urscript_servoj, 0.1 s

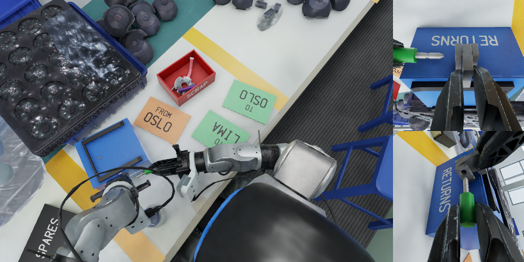R joints 6 -24 31 -24 -49 -6 11, 244 -8 75, 72 68 -17, 43 -23 88, 13. L joints -96 60 -88 -21 39 -35 -54, 280 54 98, 39 -19 -90, 43 90 0, 8. Camera 102 10 690, 18 -25 -95, -82 -57 0
servoj([0.1043, -0.4236, 0.5324, -0.4145, -0.8571, -0.1025, 0.1857]) # right
rq_move(214) # right
servoj([-1.6788, 1.0515, -1.5438, -0.3606, 0.6727, -0.6048, -0.9377]) # left
rq_move(230) # left

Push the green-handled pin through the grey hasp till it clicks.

servoj([0.0909, -0.4134, 0.5399, -0.4053, -0.8750, -0.0910, 0.1915]) # right
rq_move(255) # right
servoj([-1.6736, 1.0520, -1.5470, -0.3616, 0.6718, -0.6009, -0.9402]) # left
rq_move(255) # left
